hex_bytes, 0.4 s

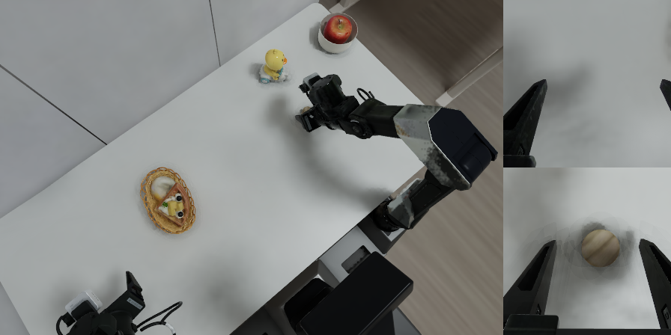R 159 807 378, -29 83 48, 86 0 51, 67. L -298 707 -83, -47 71 53, 75 0 67, 91. Camera 839, 0 97 26, 100 0 0

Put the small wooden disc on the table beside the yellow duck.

7E980982D7F97FE804E2680080080080080080000C
